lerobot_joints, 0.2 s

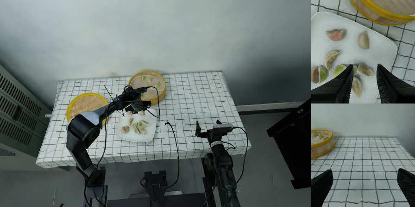R joints -3 -1 2 -1 18 1, 179 -295 158, 96 -2 -27, -2 -100 1, 99. L joints -40 102 -76 4 54 -53, 311 54 117, 22 -7 -97, 17 -98 11, 34. Camera -176 -9 916, 55 -3 -83, -8 -100 -2
{"right_j1.pos": -2.5, "right_j2.pos": -0.8, "right_j3.pos": 2.1, "right_j4.pos": -1.3, "right_j5.pos": 18.2, "right_j6.pos": 0.5, "right_grip.pos": 100, "left_j1.pos": -39.6, "left_j2.pos": 102.1, "left_j3.pos": -76.3, "left_j4.pos": 4.4, "left_j5.pos": 53.7, "left_j6.pos": -52.7, "left_grip.pos": 34}

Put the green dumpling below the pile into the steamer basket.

{"right_j1.pos": -2.5, "right_j2.pos": -0.8, "right_j3.pos": 2.1, "right_j4.pos": -1.3, "right_j5.pos": 18.2, "right_j6.pos": 0.5, "right_grip.pos": 100, "left_j1.pos": -40.5, "left_j2.pos": 99.8, "left_j3.pos": -68.2, "left_j4.pos": 2.0, "left_j5.pos": 52.4, "left_j6.pos": -57.8, "left_grip.pos": 33}
